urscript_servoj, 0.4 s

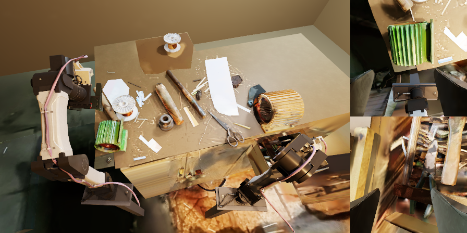R joints -50 98 31 34 -1 29, 270 -600 169, 56 -63 -55, -83 -37 -42, 74. L joints 12 86 111 -88 6 10, 275 358 455, 45 0 -89, 1 -100 1, 87. Camera -149 -11 1064, 54 2 -84, 4 -100 0
servoj([-0.8780, 1.7126, 0.5415, 0.5943, -0.0258, 0.5014]) # right
rq_move(38) # right
servoj([0.2080, 1.5040, 1.9287, -1.5338, 0.0972, 0.1757]) # left
rq_move(0) # left

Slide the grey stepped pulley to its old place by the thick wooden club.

servoj([-0.7522, 1.3873, 0.4079, 0.3488, 0.0027, 0.3001]) # right
